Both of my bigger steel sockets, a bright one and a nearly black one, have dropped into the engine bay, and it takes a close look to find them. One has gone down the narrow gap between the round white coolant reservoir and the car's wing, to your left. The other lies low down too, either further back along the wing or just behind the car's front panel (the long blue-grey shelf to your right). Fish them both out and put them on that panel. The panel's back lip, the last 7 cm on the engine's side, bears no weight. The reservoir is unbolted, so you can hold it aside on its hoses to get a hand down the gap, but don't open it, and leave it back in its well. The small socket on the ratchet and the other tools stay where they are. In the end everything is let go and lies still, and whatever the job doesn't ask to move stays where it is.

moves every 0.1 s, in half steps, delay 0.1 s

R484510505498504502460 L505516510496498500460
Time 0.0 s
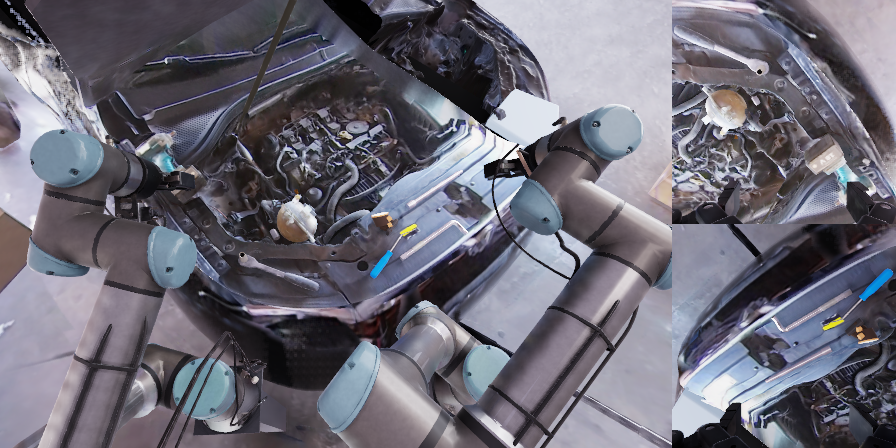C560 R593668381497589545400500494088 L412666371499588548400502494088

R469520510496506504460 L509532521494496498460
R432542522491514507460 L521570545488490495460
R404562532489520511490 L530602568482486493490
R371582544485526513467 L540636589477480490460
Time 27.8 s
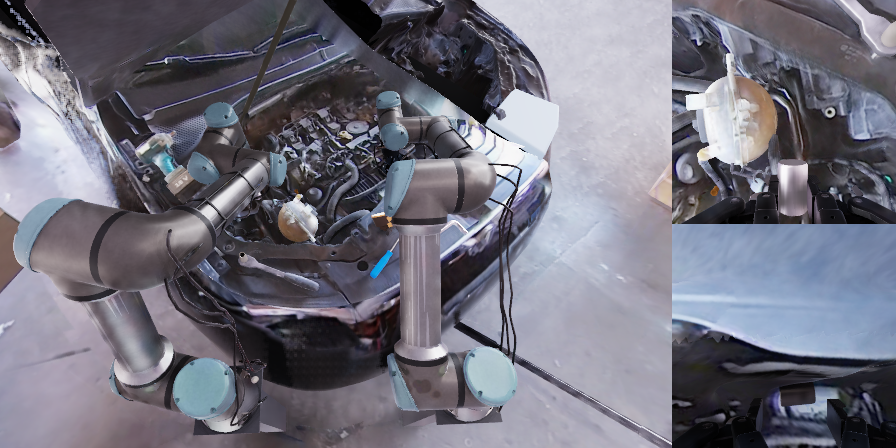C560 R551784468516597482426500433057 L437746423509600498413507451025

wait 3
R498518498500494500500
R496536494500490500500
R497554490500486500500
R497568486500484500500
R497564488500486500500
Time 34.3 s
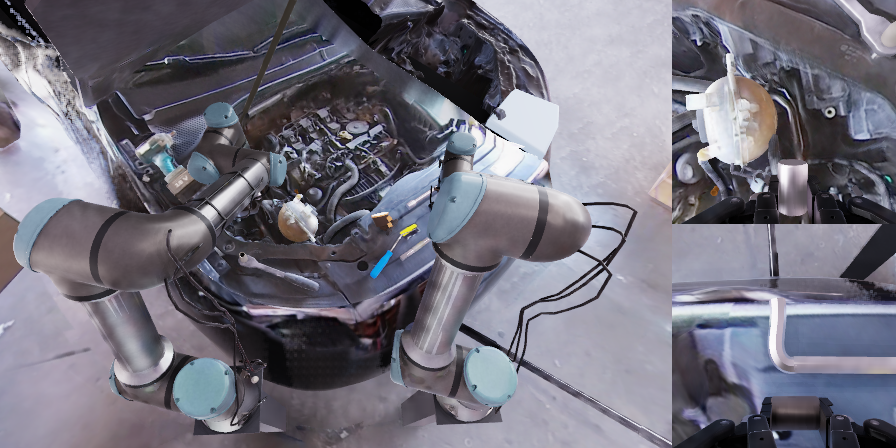C560 R585769418505600494421500439039 L437746423509600498413507451025

R500504500500500500516
R500502500500500500516
R500500500500500500516
R500480500500500500514
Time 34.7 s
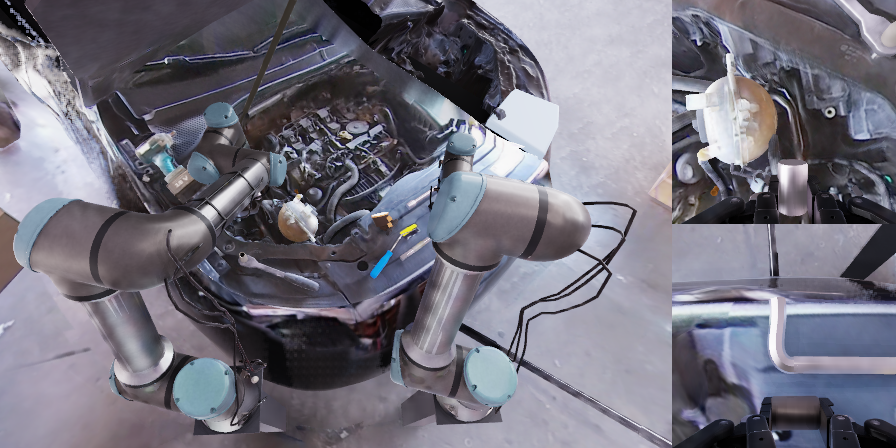C560 R585769418505600494421500439055 L437746423509600498413507451025

R500462500
R500416500
R500374502
R512336497 L520498497
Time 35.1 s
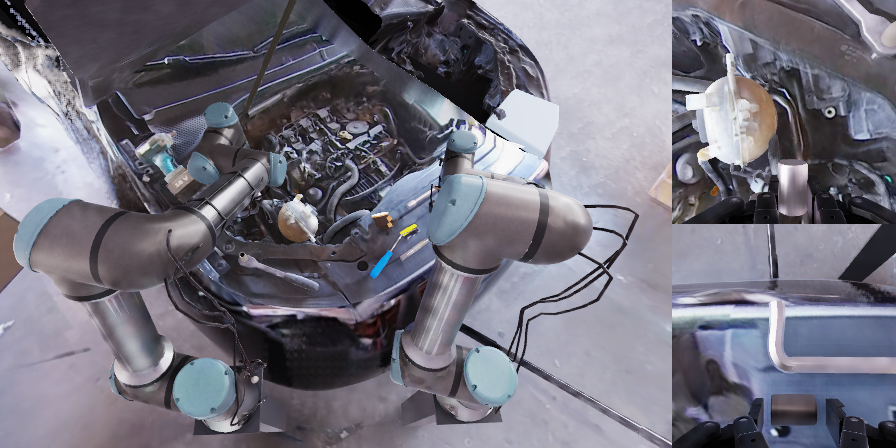C560 R585764418505600493421499439055 L437746423509600498413507451025

R523308491 L540498495
R550302477 L587494490500496502490
R575300463 L625490486
R602312449 L663486483500494502490
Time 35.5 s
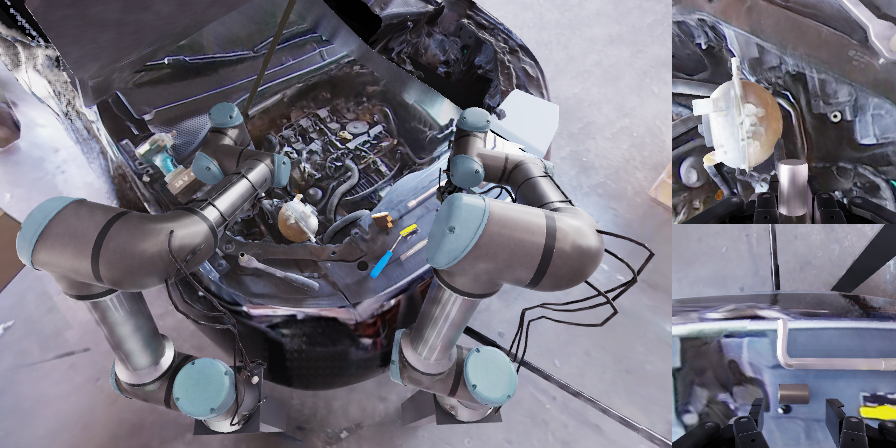C560 R589742417504600493421499439055 L443745422509600498413506451025

R622322438 L692484479498494502490
R635330433 L710482478498492502490
R641334429 L720480476498492502490
R645338427 L726482477498492502490
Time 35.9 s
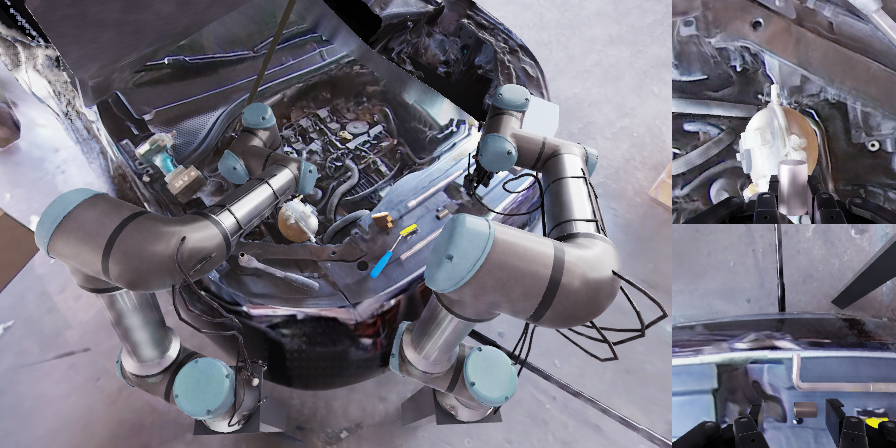C560 R603721410504600493421499439055 L466744420508600497415505448025

R647338426 L728484475498492504490
R647340426 L730484475498492504490
R647340424 L730482475498492504490
R641346427 L730482473498492504490
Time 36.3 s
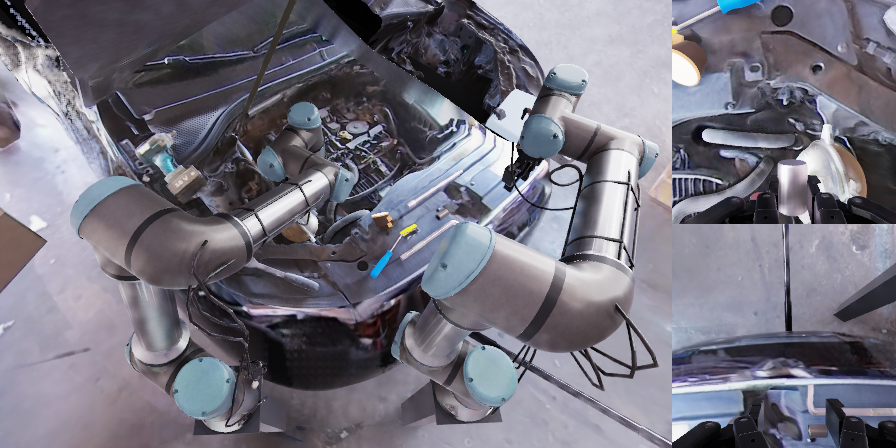C560 R621702401504600493421499439055 L493742417507600496416504445025

R635352429 L730482473500492502490
R612376441 L730482473500492502490
R591396450 L730484473500492502490
R560430466 L730484475498492504490
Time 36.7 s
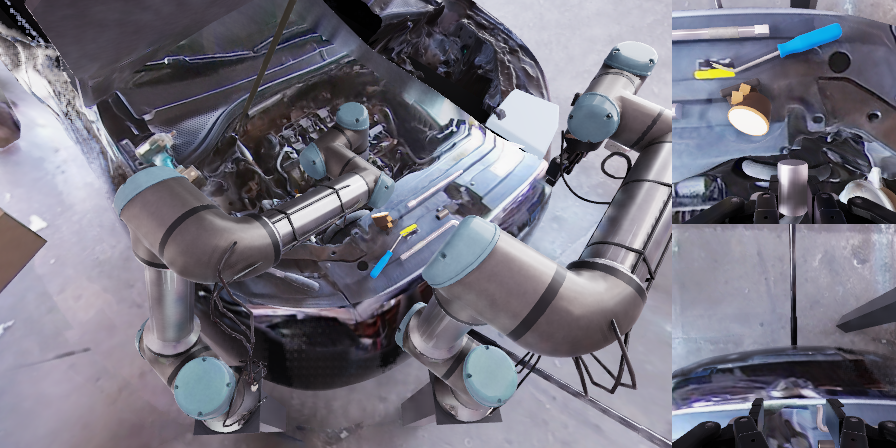C560 R637686394504600494421499439055 L521739414506600496418503443025

R538454478 L730484475498492504490
R521474487 L730490475498494504490
R511486493 L730498473498494504490
R504492496 L700536475498494502490
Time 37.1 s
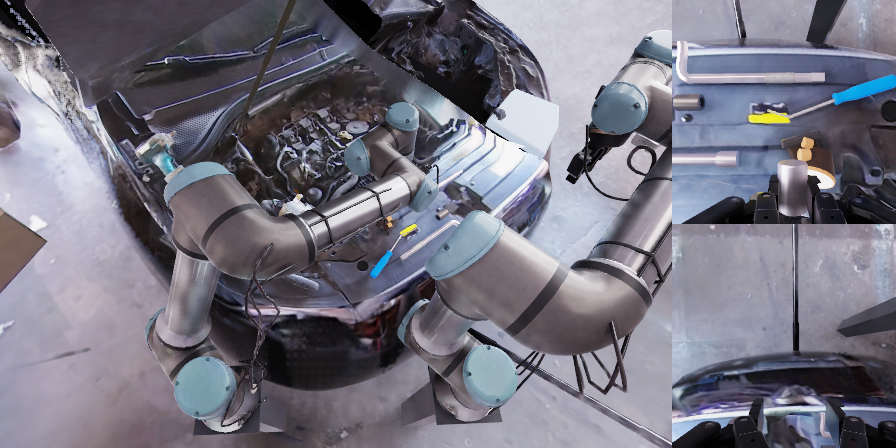C560 R641681391504600494421500439055 L548738412504600495420501440025

R502494498 L670574479
R500496500 L617614484
L575644489
L543650493
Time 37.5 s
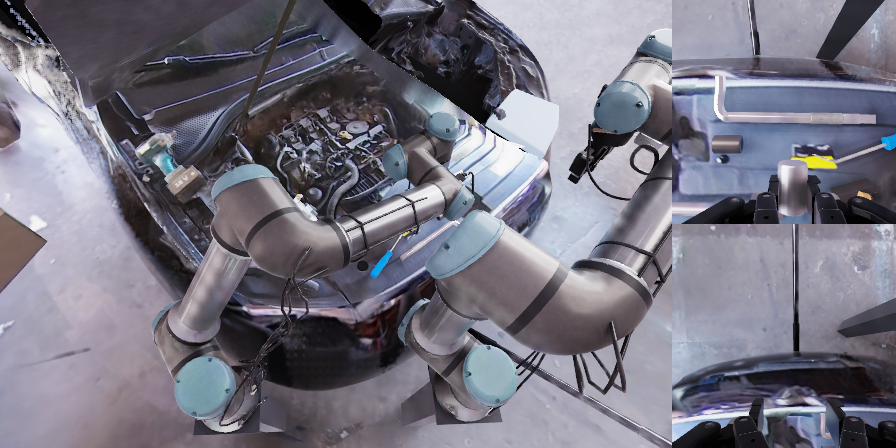C560 R641680391504600494421500439055 L567747409504600495421500439025

L522648495
L510622497
L504594498
L502568498
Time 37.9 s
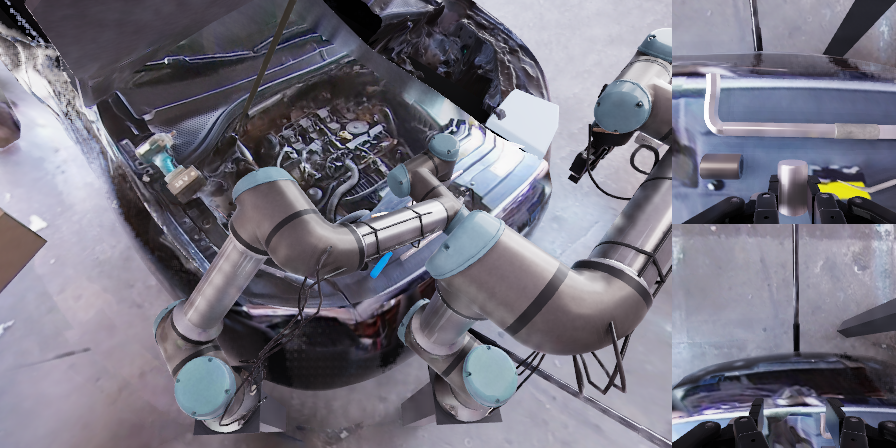C560 R641680391505600494421500439055 L570763409504600495421500439025

L500550498
L500534498
L500522498
L500512498
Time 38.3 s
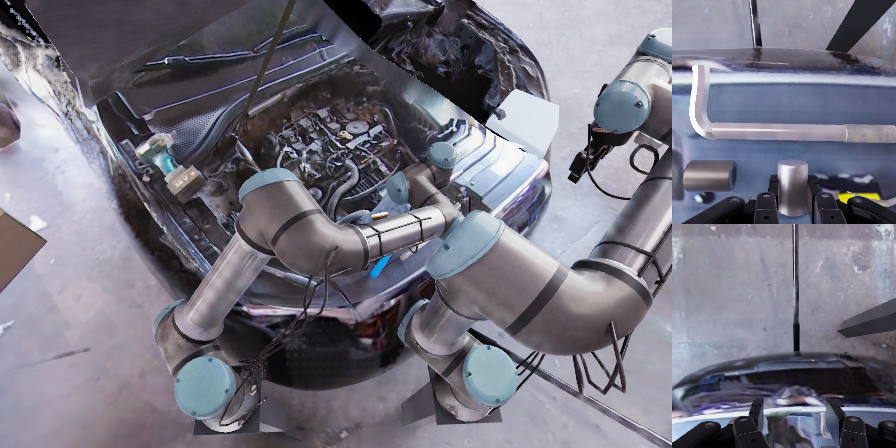C560 R641680391505600494421500439055 L570769409504600495421500439025

L500508498
L500504498
hold
hold
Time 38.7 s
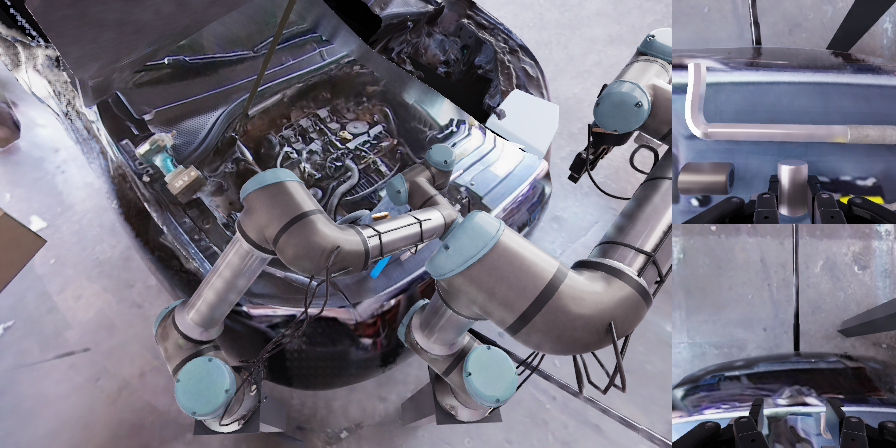C560 R641680391505600494421500439055 L570770409504600495421500439025

hold
hold
L500498500500500500515
L500498500500500500515
L500498500500500500515
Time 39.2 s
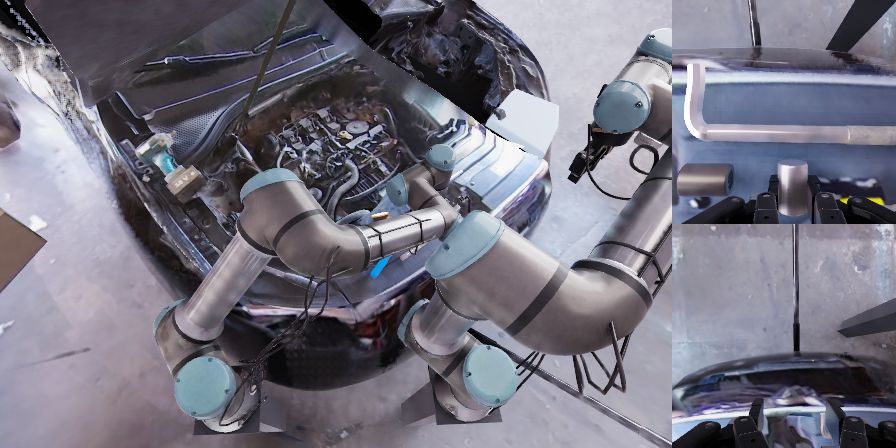C560 R641680391505600494421500439055 L570770409504600495421500439025

L500498500500500500515
L500480500500500500511
L502462500
L502420500
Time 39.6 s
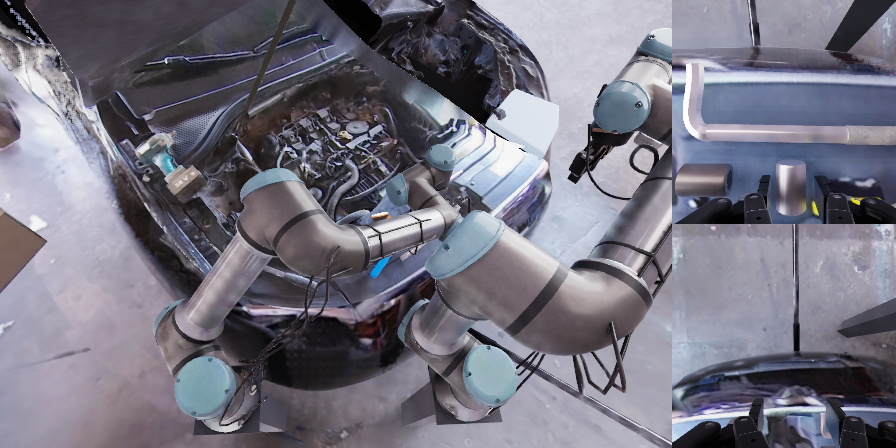C560 R641680391505600494421500439055 L569769409503600494421499439040

L504382502
L502354502
L502336502
L500352502
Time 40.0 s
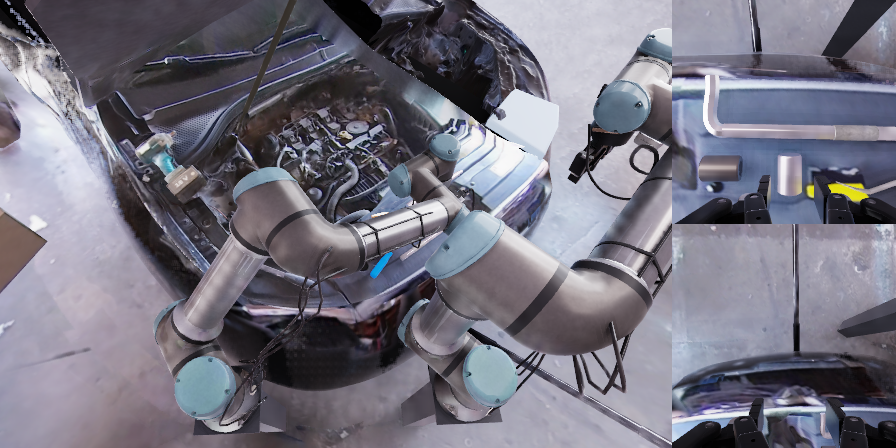C560 R641680391505600494421500439055 L570756409503600494421499439040

L500372500
L500410500
L500444500
L500468502
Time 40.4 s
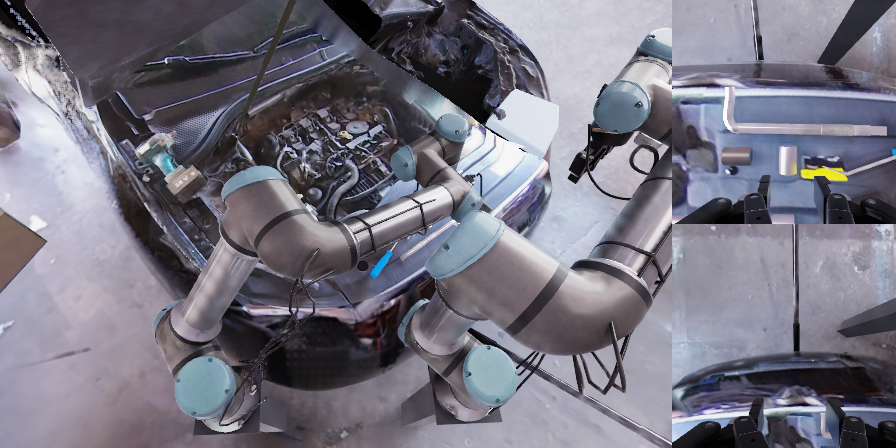C560 R641680391505600494421500439055 L570742409504600495421499439040

L502482502
L502490502
L502494502
L500496502
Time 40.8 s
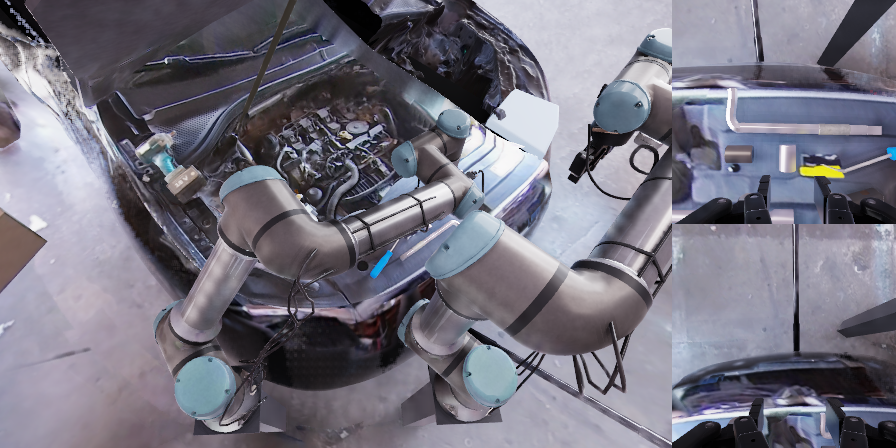C560 R641680391505600494421500439055 L570740409504600495421499439040

L500498500
hold
hold
hold
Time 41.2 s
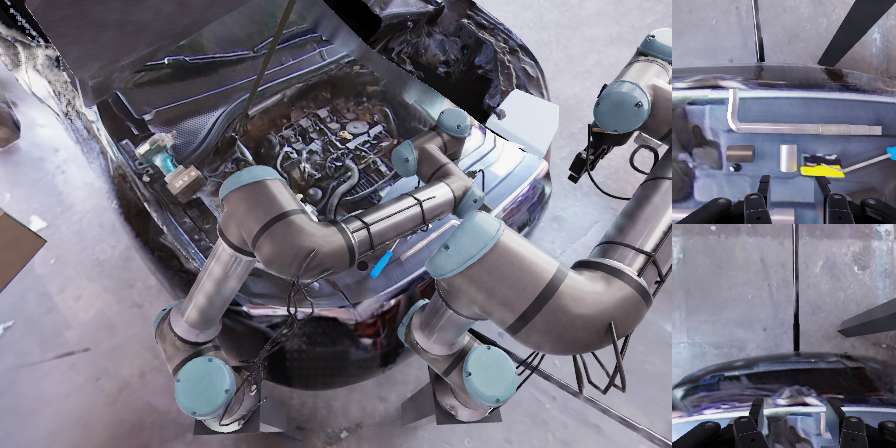C560 R641680391505600494421500439055 L570739409504600495421500439040

hold
hold
hold
hold
